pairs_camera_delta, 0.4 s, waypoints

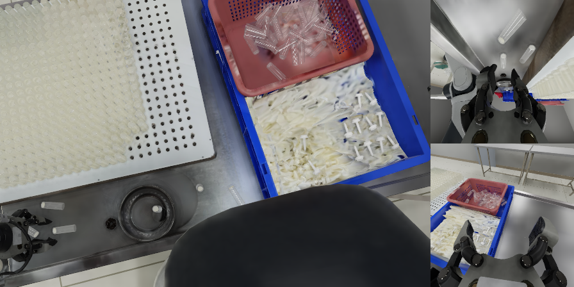R 428 -137 721, -54 -74 39, 83 -56 9, 121. L -359 186 857, 34 12 93, -13 -98 17, 28. Camera 936, 0 -18 -98

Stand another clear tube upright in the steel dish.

L: position x=+2 y=+8 z=+45 rotation rx=+0.0 ry=+0.2 rz=+0.0 grip=-1
